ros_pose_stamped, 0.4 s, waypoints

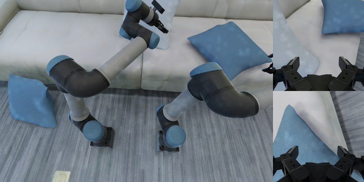R 426 -779 551, 42 -4 -91, -84 36 -40, 85. L 619 -144 621, 33 -65 -68, -88 -47 2, 85. Camera -156 -19 1214, 46 3 -89, 6 -100 0
right_pose: {position: {x: 0.4263, y: -0.7788, z: 0.5513}, orientation: {x: -0.547, y: 0.809, z: -0.137, w: 0.165}}
right_gripper: {position: 0.0849}
left_pose: {position: {x: 0.6187, y: -0.1439, z: 0.6214}, orientation: {x: 0.789, y: -0.469, z: 0.334, w: 0.214}}
left_gripper: {position: 0.0849}

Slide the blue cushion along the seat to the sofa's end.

right_pose: {position: {x: 0.4293, y: -0.5849, z: 0.5821}, orientation: {x: -0.695, y: 0.693, z: -0.193, w: -0.005}}
left_pose: {position: {x: 0.5885, y: 0.0493, z: 0.5838}, orientation: {x: 0.870, y: -0.336, z: 0.265, w: 0.245}}
